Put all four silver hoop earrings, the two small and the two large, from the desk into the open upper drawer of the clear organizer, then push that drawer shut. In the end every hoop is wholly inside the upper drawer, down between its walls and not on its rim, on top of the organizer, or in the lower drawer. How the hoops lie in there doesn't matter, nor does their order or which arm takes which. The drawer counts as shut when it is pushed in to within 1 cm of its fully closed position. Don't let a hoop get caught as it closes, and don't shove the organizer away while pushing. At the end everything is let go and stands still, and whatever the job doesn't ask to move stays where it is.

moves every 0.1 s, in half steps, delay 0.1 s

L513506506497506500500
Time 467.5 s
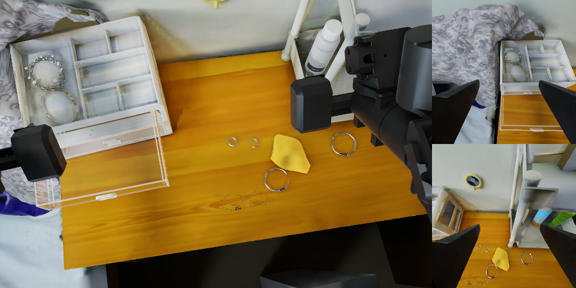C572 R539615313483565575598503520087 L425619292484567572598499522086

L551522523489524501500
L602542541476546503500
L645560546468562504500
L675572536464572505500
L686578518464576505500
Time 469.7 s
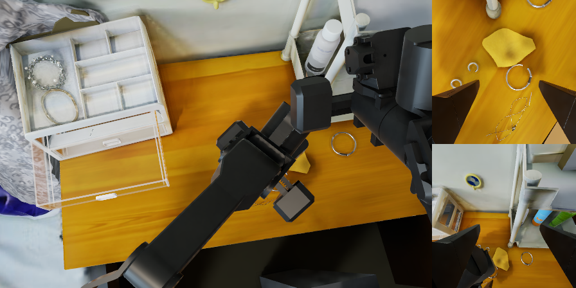C572 R539615313483565574598503520086 L522677293525595521566499425086

hold
hold
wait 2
L503510503500500500460
L506518508500500500460
L510526506499500502460
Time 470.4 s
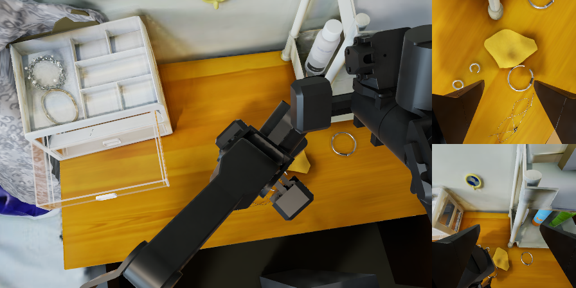C572 R539615313483565574598503520086 L522678293525594521566500425060

L510522506500500500467
L508520507500500500488
L503520503500500500495
L500518500499500502505
L498518499
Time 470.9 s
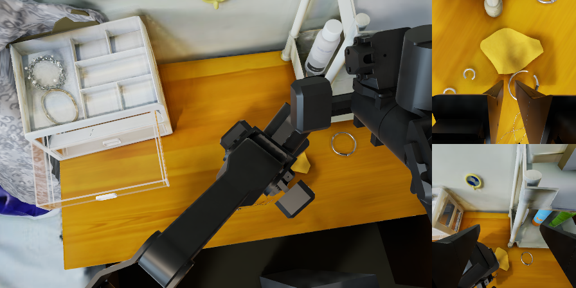C572 R539615313483565574598503520086 L524683295525595521565500424016

L500516497
L501510498498500499485
L500504500498500499485
L498506499
L498506496
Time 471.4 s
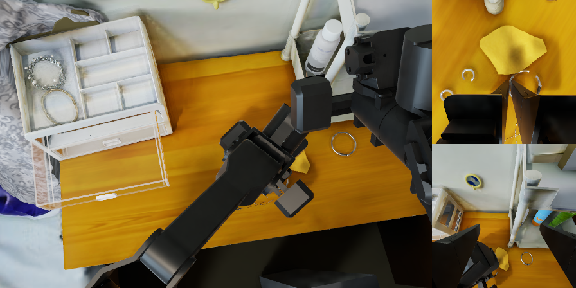C572 R539615313483565574598503520086 L524684295525594522566500425002

L498504496
L498506499
L498494499
L500478497
L500470500
L502466501
L503474503
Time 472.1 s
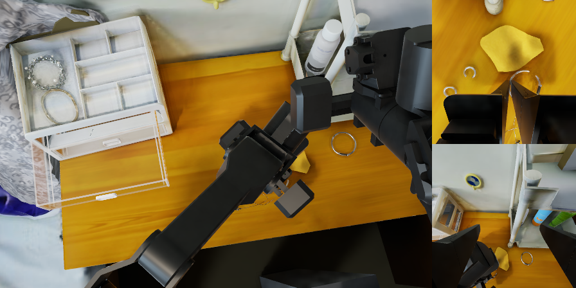C572 R539615313483565574598503520086 L524682295524595520566500424001

L502488501
L502494501
L502496501
L500494503
L502496501
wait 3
L485486508503492500499
L440450527506476500499
L377408544509456502499
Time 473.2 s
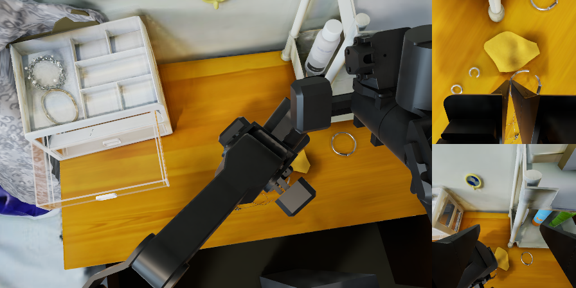C572 R539615313483565574598503520086 L522677296524594522568500427001

L321376548511440502499
L289366526513432503499
L283372500514428502499
L303390474513434503499
L344416463511446502499
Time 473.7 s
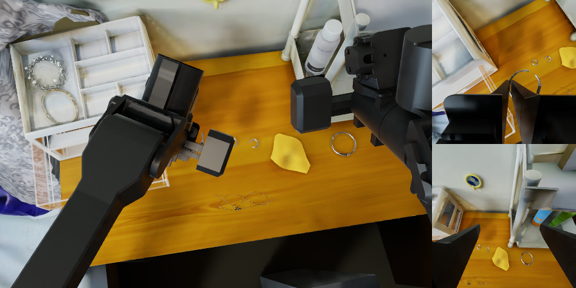C572 R539615313483565574598503520086 L476646302505591541596508472001

L404450467507466501499
L462480486503486500499
L493498496
hold
hold
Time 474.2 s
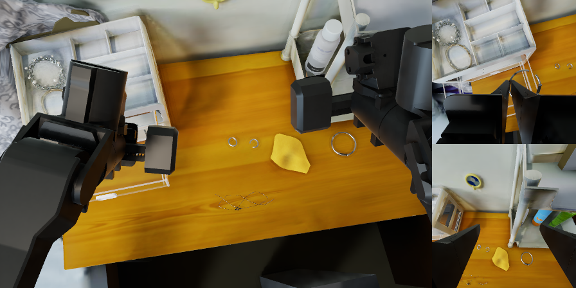C572 R539615313483565574598503520086 L460637297495589545599510493001

hold
L478556504485488495499
L439654500461466484499
L430682487453460481499
L462604483471478488499
L493522496494494498499
L502496504
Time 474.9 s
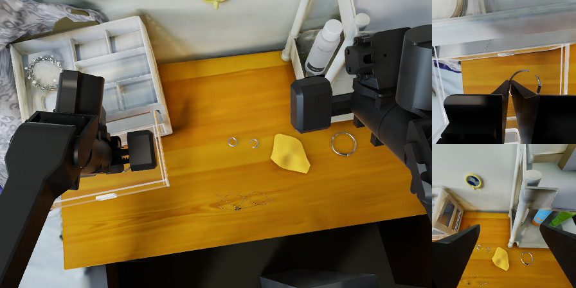C572 R539615313483565574598503520086 L449663295497598522599501512001

hold
hold
hold
L500498500500500500533
L500496500500500500533
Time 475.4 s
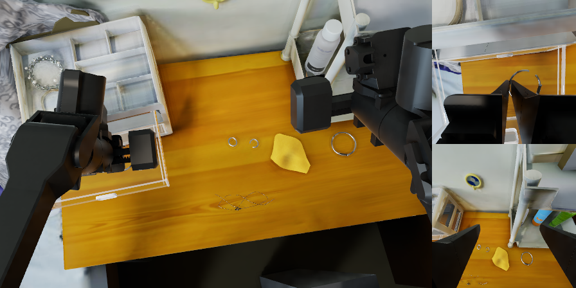C572 R539615313483565574598503520086 L450663296497597523599501512005

L500498500500500500526
hold
hold
hold
hold
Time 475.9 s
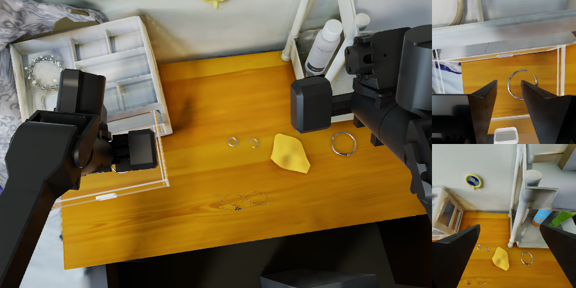C572 R539615313483565574598503520086 L450662295497597523599501512034

hold
L510486506503498503500
L541448523512494505500
L583400535525488508500
L610366532533482508500
L620356517540482503500
L605372501537484497500
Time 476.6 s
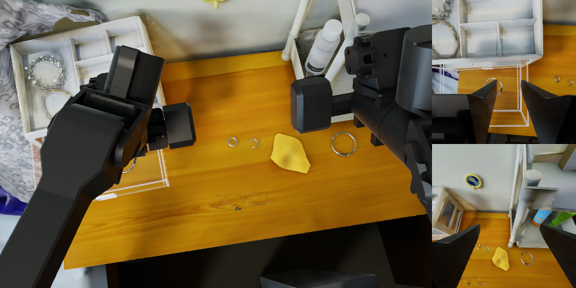C572 R539615313483565574598503520086 L464645302489593536598504519034

L569416494524490494500
L527466494510496498500
L504496498
hold
hold
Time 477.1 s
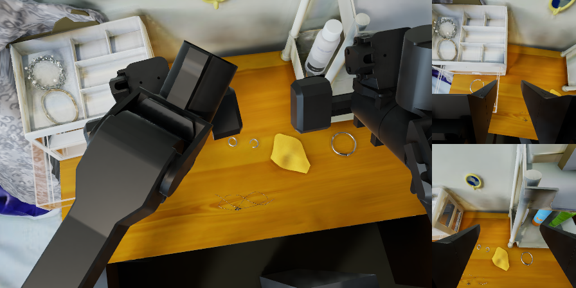C572 R539615313483565574598503520086 L479628302486585552596499527034

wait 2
L508512507496500499500
L531544519491500498500
L559588536484500494500
L582630542477502493500
L591654539472502492500
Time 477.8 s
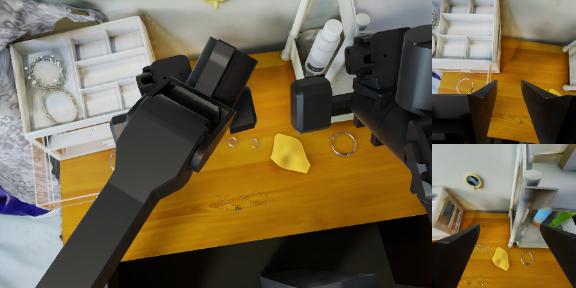C572 R539615313483565574598503520086 L486640306488589545596500527034

L588666526471500494500
L578658514474498496500
L558632503479498497500
L535584499487500497500
L513536501
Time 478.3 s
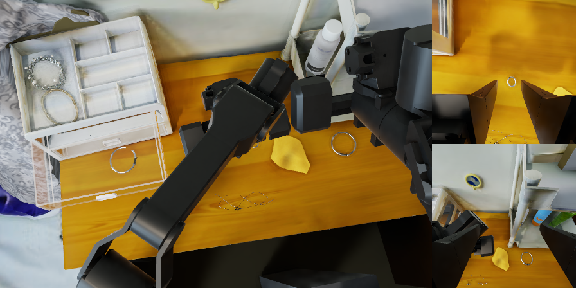C572 R539615313483565574598503520086 L504677310491597524596502527034

L502506501
hold
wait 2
L502510501500500500494
L500518503500500500494
L500522506
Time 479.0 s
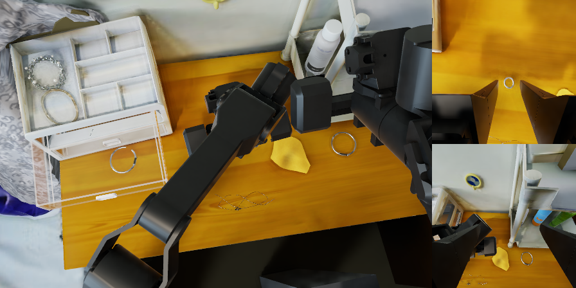C572 R539615313483565574598503520086 L505680310492597523596501527031

L500520506
L499518504
L500514503
L499512502
L499506502499498502483
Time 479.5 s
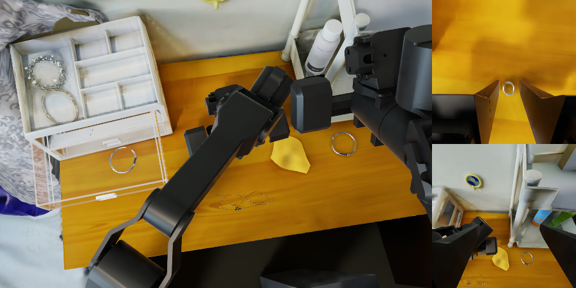C572 R539615313483565574598503520086 L505684311492597524596501527028

L500502500499498502483
L500502500500500500494
L498504499
L497504500
hold
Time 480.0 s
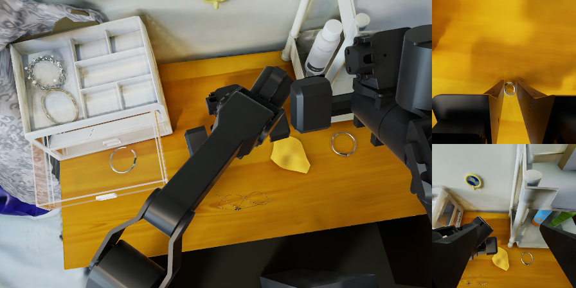C572 R539615313483565574598503520086 L505685312492597524596501528014

L500490500500500500506
L500476500
L500470500
L502466501
L502474501
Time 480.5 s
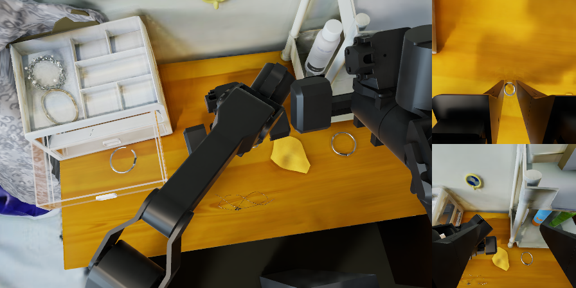C572 R539615313483565574598503520086 L505682311491597523596502528014

L502488501
L502496501
L502496501
L502496501
L502496501
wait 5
L493480499502500501500
L471430494507500504500
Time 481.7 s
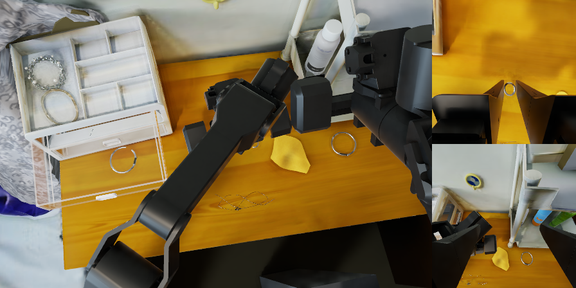C572 R539615313483565574598503520086 L505679311492597523596502528014

L444370486516502506500
L419334475521502510500
L409334461522502511500
L417364455518500510500
L442412466512500508500
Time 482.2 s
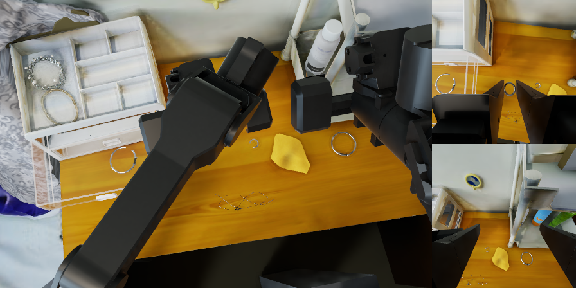C572 R539615313483565574598503520086 L489645306486592537596504526014

L476466485
L494496498
hold
hold
hold
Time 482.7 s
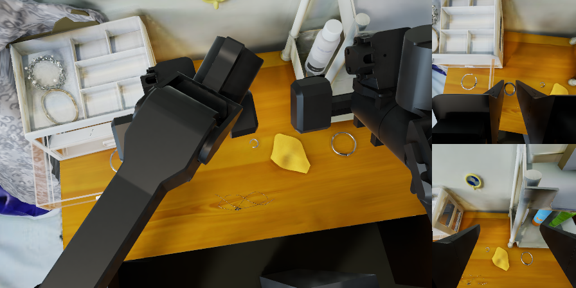C572 R539615313483565574598503520086 L484637303484590541596505526014

L489506501498500499500
L461522503493500499500
L422544504487500499500
L392560499484500500500
L374572486483502496500
L369576471482502493500
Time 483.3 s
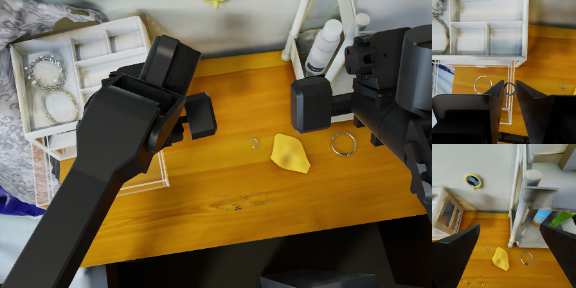C572 R539615313483565574598503520086 L470644303485593534596506526014

L377576459485502493500
L399568455488502492500
L425552459492502491500
L457532470495502493500
L483512486
